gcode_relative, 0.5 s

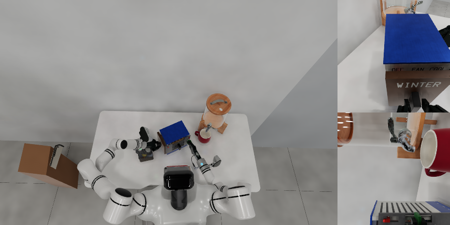R 406 -108 112, 91 40 -10, -9 -4 -99, 8. L 397 104 120, 26 -59 -76, -91 -40 0, 28. Camera -93 44 1396, 50 -1 -87, -3 -100 0

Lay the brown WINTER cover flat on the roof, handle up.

T1 G91 G1 X0.0 Y0.0 Z0.0 A0.0 B0.0 C0.0 S5.2
T2 G91 G1 X1.9 Y-3.8 Z-5.3 A0.0 B0.0 C0.0 S28.0
